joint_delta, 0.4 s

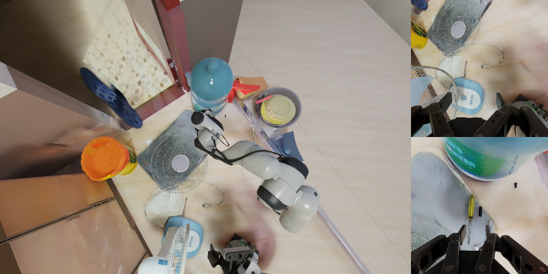R joints -2 33 -5 -95 -8 123 45, 660 -338 132, -9 -16 -98, -72 -68 17, 43. L joints -41 -77 6 -162 18 99 19, 241 143 387, 32 1 -95, -81 -51 -28, 87. Camera 528 -131 1191, 10 -14 -99, -81 -59 0

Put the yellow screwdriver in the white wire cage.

R483564509585542455515501 L500500500500500500500499
